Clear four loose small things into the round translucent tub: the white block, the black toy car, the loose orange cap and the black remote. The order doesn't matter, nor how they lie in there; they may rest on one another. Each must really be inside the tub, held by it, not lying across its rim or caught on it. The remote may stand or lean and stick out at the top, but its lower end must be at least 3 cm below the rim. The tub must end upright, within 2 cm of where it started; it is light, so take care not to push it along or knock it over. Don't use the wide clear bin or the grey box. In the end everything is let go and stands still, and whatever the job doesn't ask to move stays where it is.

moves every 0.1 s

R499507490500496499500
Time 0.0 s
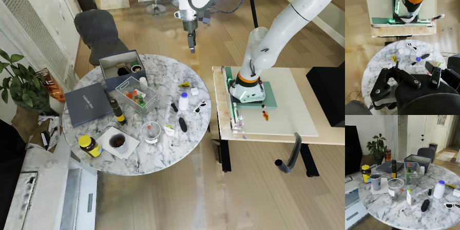C557 R532654461522596482484486402088e625551439

R498514481500492498500
R496530460501480495500
R494543444502470493500
R492551434504460491493
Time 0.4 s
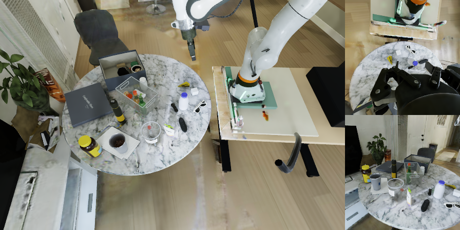C557 R532661450529595488502486401087e620551439

R491555432505454490493
R491553438507450490492
R490551444509449490500
R488547448510449491495
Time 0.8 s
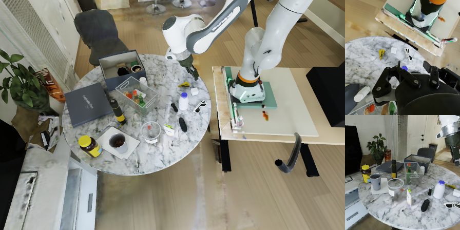C557 R532675432539592508542490410078e607550437

R485543449510449492500
R484542449511449493494
R483542448511449494500
R483543446512449496494
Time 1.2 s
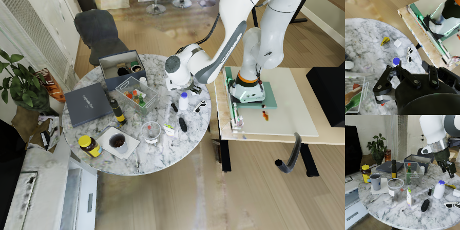C557 R530688417533586538581495442071e592553429

R483544443512449497500
R483546440512450499495
R483548436512450500500
R482552432511452502494
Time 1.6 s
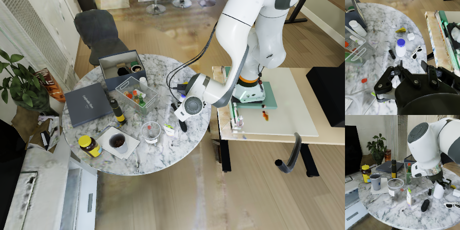C557 R526702399503578562600498499065e578561416

R483556429511454504500
R485558438509463504500
R487560449507470504500
R488551467504482503500
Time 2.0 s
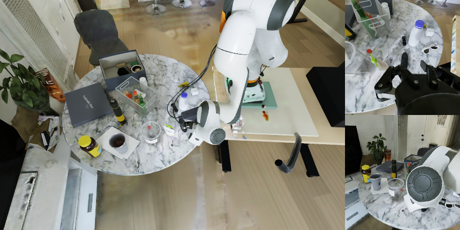C557 R525718382475572565593499538063e569572403

R488541480502491503500
R488525490500497502500
R488512493
R490503494
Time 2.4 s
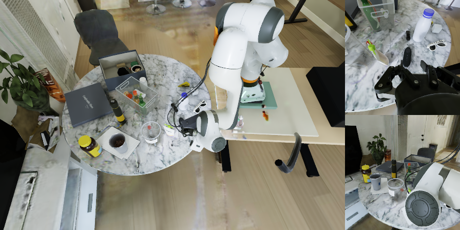C557 R524726380472571565591498542063e564579398

R492499494498499503500
R494499495499499503500
R495499496
R496499497
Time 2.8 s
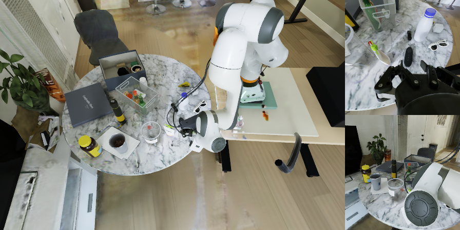C557 R522726379470571564590499543063e564579397

R497499498
R499499499
R499500500
hold
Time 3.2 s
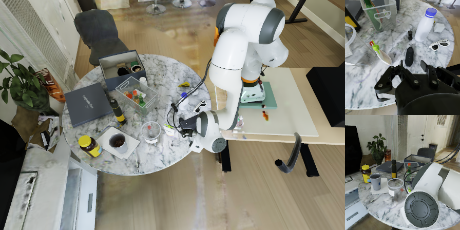C557 R522726378469570564590501543063e565579397

hold
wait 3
R496513506500499499500
R491526512500498499500
R489538517
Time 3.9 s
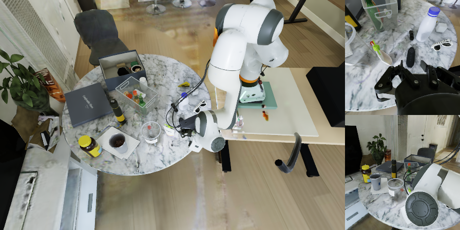C557 R520729380468571563590501544063e564581396

R489546520
R492540516
R494531510
R499518505
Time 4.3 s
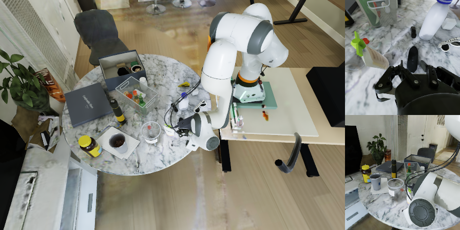C557 R517739385468570564589500545063e559587395

R503507503
R504502501
R503501501
R503500501
R503500501
R503500501
R503500501
R503500501
R503500501
R503500501
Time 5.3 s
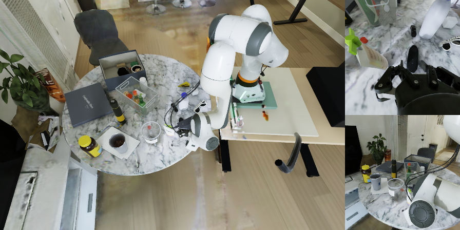C557 R518740386468570564590500545063e559588394

R503500501
hold
hold
hold
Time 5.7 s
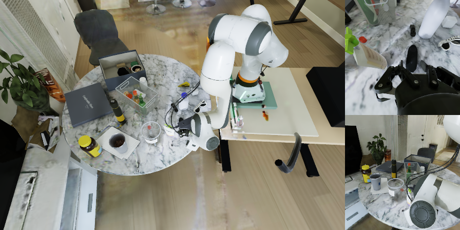C557 R518740386469571563590500544063e558588395

hold
hold
hold
hold
R500499500500500500460
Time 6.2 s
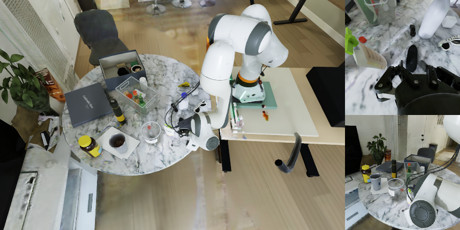C557 R518740386469571563590500544062e558588395

R499499500500500500460
R499499500500500500460
R499499500500500500460
R499499500500500500460
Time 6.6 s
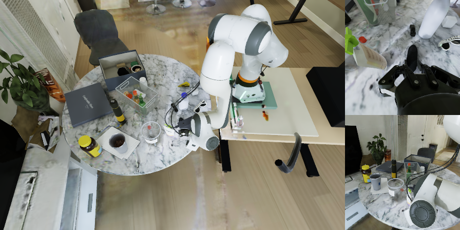C557 R518740386469571563590500544040e558588395

R499499500500500500460
R499499500500500500460
R500499500500500500460
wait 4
R500488500
R500476500
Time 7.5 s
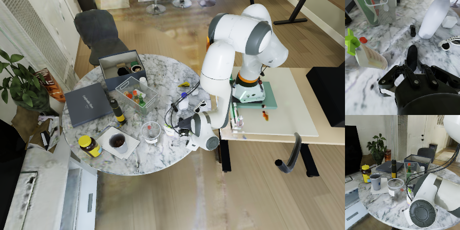C557 R518739386468571563590500544039e559586396

R501451500496498498490
R502429501492497495490
R504411502486494491490
R504401504481492488490
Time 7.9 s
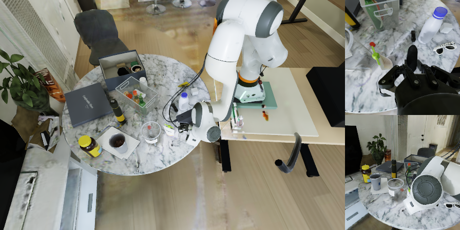C557 R517723383470578555588500547039e567573405

R500397505476489486490
R497400504475488484490
R498426505481490489490
R484442495481489489490
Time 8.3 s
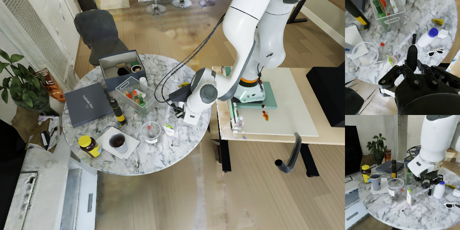C557 R514697384478592533584500555039e587556422

R487467490486491491490
R472471480483490487490
R474481482487493489490
R453484472483491486490
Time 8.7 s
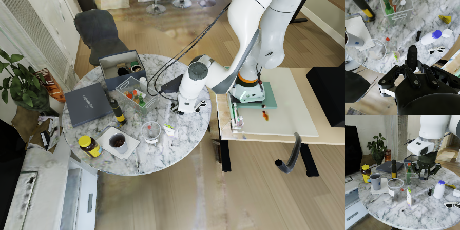C557 R510688381485597519580500560039e594553426

R437488464480489483490
R422496456478488480490
R413504453479488478490
R417514454483490480490
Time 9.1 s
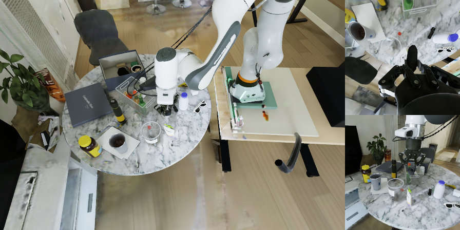C557 R490681373499600497573503568039e581557425

R425520455487492483490
R443524461491494487490
R460524466494496491490
R477519474496497493490
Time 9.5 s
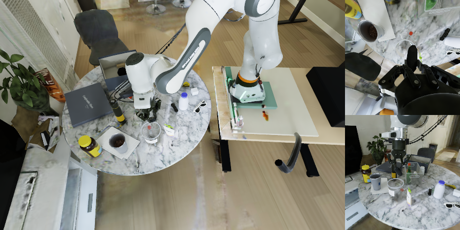C557 R474686366508599489571502571039e564568423

R488512480497497494490
R495506485498497495490
R498503487498498496490
R500503489499498496490
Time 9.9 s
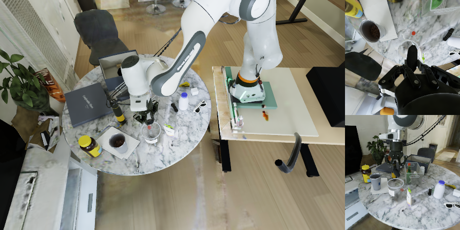C557 R471688364509599489570502571039e560570422

R501504489499498496490
R500504490498498497490
R498504492
R498503496
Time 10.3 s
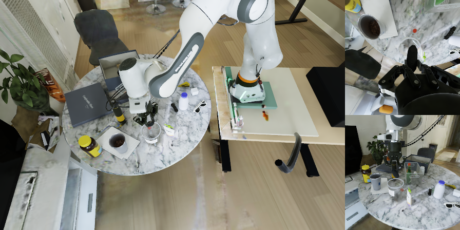C557 R472688361512599488569501572039e559572421

R498501499
hold
R500498502
R501498502
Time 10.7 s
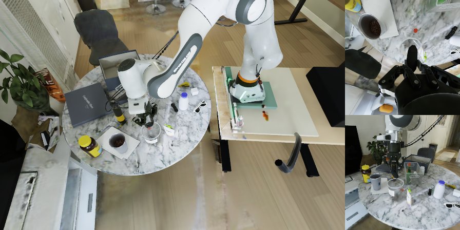C557 R471689361513598487569501572039e558573421

R502499502
R502499502
R502499502
R502499502
R502499502
R502499502
R502499502
R502499502
R502499502
R502499502
R501499502
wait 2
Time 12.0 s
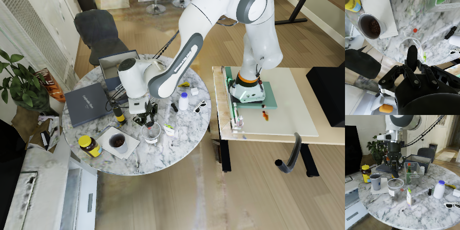C557 R472689361513598487569501572039e558572421

hold
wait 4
R497510499
R494520499
R493537499
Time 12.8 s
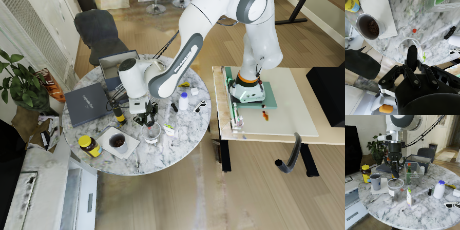C557 R472690362513598488569500572039e558573421

R491552498
R491564497
R492569496
R492564496
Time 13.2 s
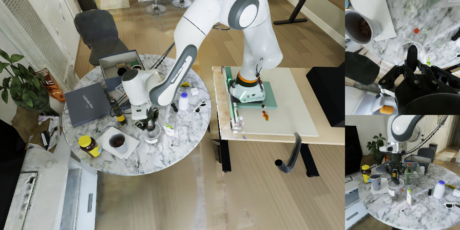C557 R472705363514598486570500571039e553578420

R492556495
R491541495
R490529494
R490517494
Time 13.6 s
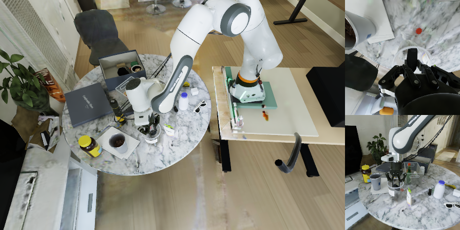C557 R473717363514598486570500571039e548584419

R490510494502499502490
R490507495502499502514
R490507495502499502512
R491507495502499502512
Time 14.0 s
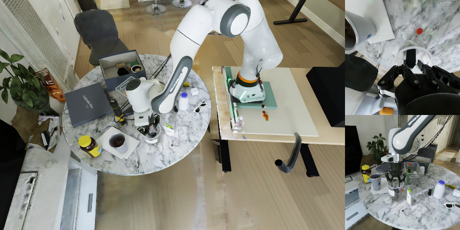C557 R472717363514598486570500571048e548584419

R491507495502499502506
R492508496
R493508496
R495507496
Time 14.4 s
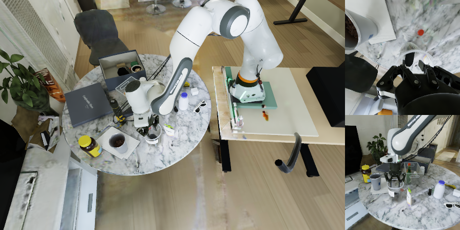C557 R471718362513598488569500572051e548585418

R496505497
R497502499
hold
hold
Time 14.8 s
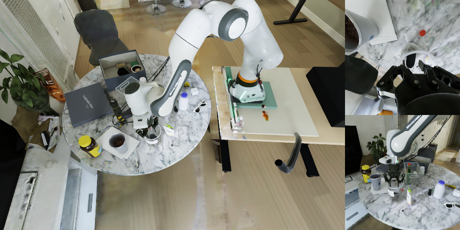C557 R470719361512598488569500572051e547587417

R504497503
R508497504
R508497504
R508497504
R508497504
R508497504
R508496504
R506495504
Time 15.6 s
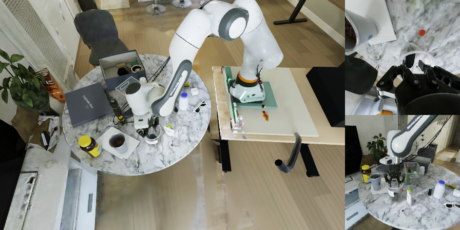C557 R471720362512599488569500572051e547586418

R504495503
R502496502
R501497501
hold
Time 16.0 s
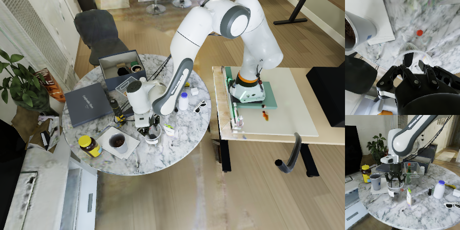C557 R472718363512599488570500572051e548585418

R500500498
R500501497
R500501497
R500501497
R500501498
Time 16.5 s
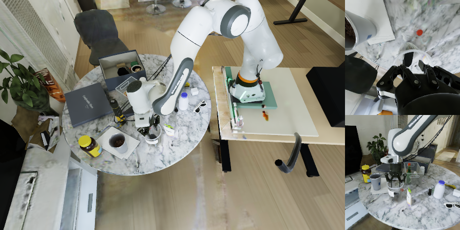C557 R472718363512599488569500572051e548584418

R499501498
R499502499
R499502499
R499502499
R499502499
R499502499
R499502499
R499502499
R499501499
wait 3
R500488500
R501475501
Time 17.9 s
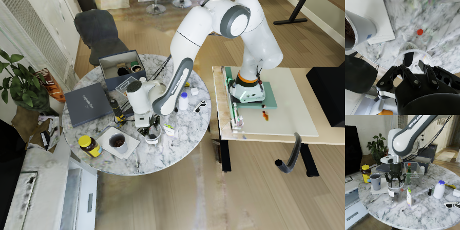C557 R472718363512598488570500572051e548585418

R502449501
R504424503
R511415513502506499500
R517415522504513500500
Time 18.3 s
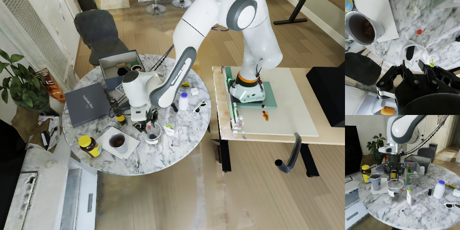C557 R469701361510598485572503570051e554577421

R535439544506523501500
R552464564507529501500
R566484580509537501505
R570494589510542502505
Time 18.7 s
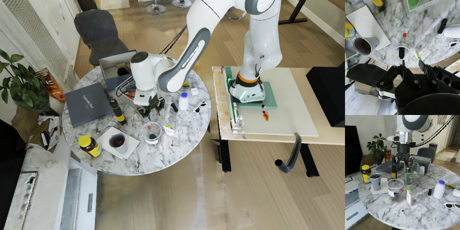C557 R478690375506599488588500547054e567565425

R572498590511547503507
R572499588511550503500
R570502585512552503505
R567504583513552502500
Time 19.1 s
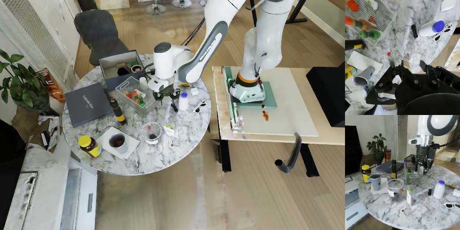C557 R496693399502600497600497498061e582556430

R564509581513552501505
R562513578512552500500
R560519577511552498505
R558523576511552497500
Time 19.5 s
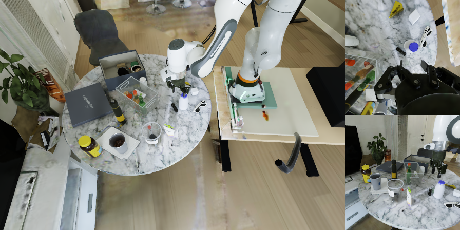C557 R513700421507600506585497448067e590553433

R557527575510550496500
R556529574509548496500
R555531573507544495500
R553534571506540495500
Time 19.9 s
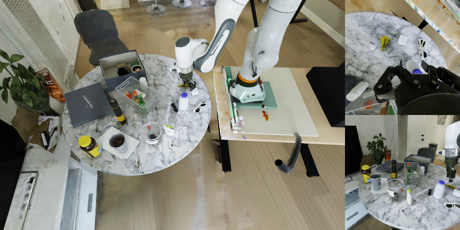C557 R529709443517598508551498414068e590553437

R544539559505533495500
R536544547504526496500
R523541528503517497500
R514537516502510498500
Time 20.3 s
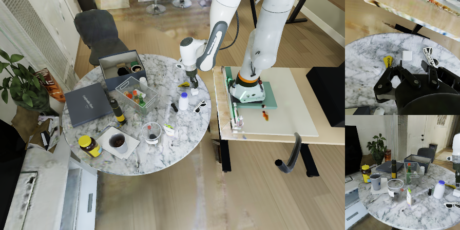C557 R539720456522597505527499404068e581556442

R507525507502505499500
R502513505502502499500
R499505505
R498500505
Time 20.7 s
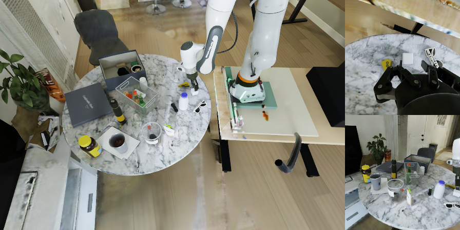C557 R540725457523597504524498403068e575559444

R499498505
R500498505
R501498504
R501499502
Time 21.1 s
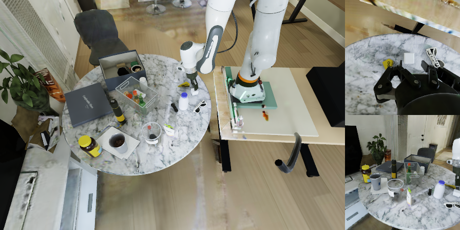C557 R540725458523597505524500403068e575559444

hold
hold
hold
hold
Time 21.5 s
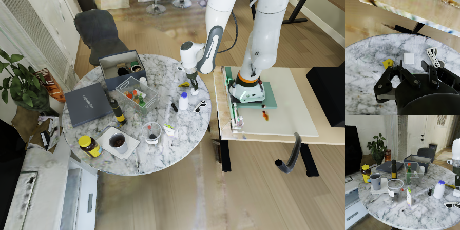C557 R540725458523597506524500403068e575559444

hold
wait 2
R500513502500499500500
R499527504500498500500
R500538505
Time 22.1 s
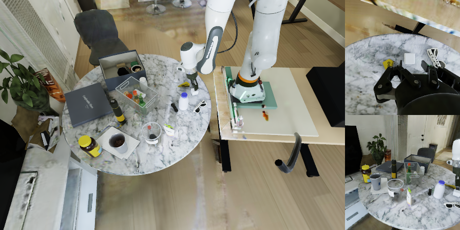C557 R540726458523597506525500403068e574560444

R500547504
R500543503
R499536502
R502523500
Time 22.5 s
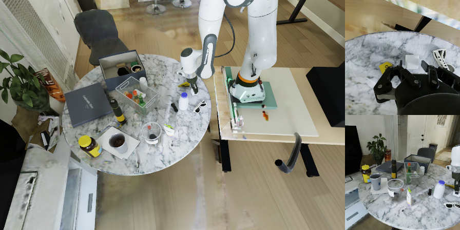C557 R541736459524597506526500403068e563567445

R505512499
R504505498
R502502498
R501502498
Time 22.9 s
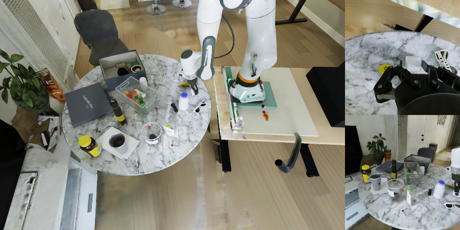C557 R542739459524597507526500403068e560569445

R501502498
R501502498
R502502498
R502502499
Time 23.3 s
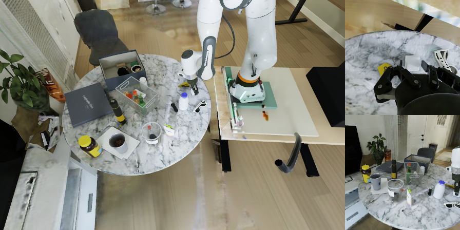C557 R542739459523597506526500403068e560569445

R502501499
hold
hold
hold
hold
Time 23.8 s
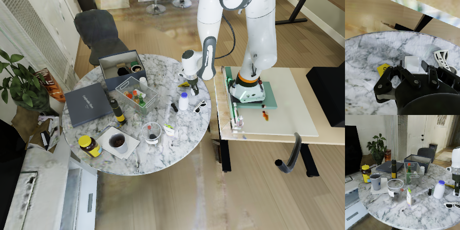C557 R543739459523597506526500403068e560569445

R499500500500500500460
R499500500500500500460
R499500500500500500460
R499500500500500500460
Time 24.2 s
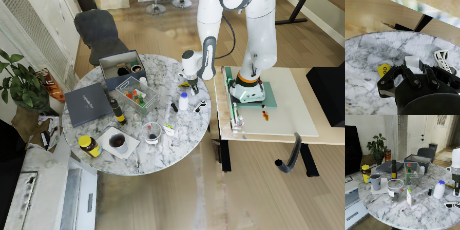C557 R543739459523597506526500403044e560569445

R499500500500500500460
R500501500500500500460
R499501500500500500460
R500501500500500500460
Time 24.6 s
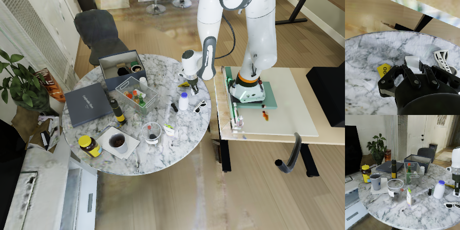C557 R543739459523597506526500403042e561568445

R500501500
R500501500
R500501500
R500501500
R499488500
R499475500
R499448500
R501422500
R503400498499499502490
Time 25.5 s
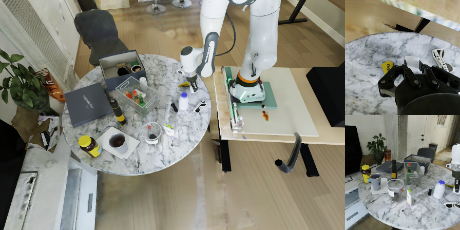C557 R541733460523597507526501403042e566565445

R505388495498499503490
R499394479497499505490
R492405464497499505490
R480430444497499505490
